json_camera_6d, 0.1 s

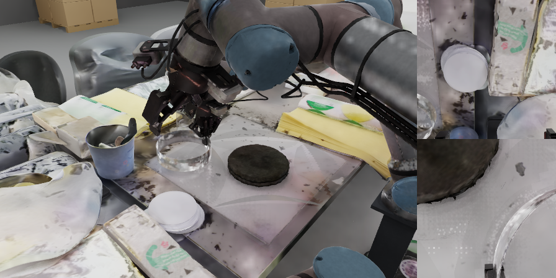R -11 8 1169, -1 86 51, -79 31 -53, 4. L -73 -31 641, -34 62 71, -65 39 -65, 88. Camera 669, 1 -86 -52
{"right": {"position": [-0.011, 0.008, 1.169], "rotation": [0.609, 0.412, -0.678, -0.793, 0.309, -0.525], "gripper": 0.004}, "left": {"position": [-0.073, -0.031, 0.641], "rotation": [0.678, 0.681, -0.276, -0.653, 0.386, -0.652], "gripper": 0.088}}

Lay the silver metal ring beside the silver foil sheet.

{"right": {"position": [-0.008, -0.009, 1.162], "rotation": [0.609, 0.412, -0.678, -0.793, 0.308, -0.525], "gripper": 0.000}, "left": {"position": [-0.073, -0.031, 0.640], "rotation": [0.678, 0.681, -0.276, -0.653, 0.386, -0.652], "gripper": 0.088}}
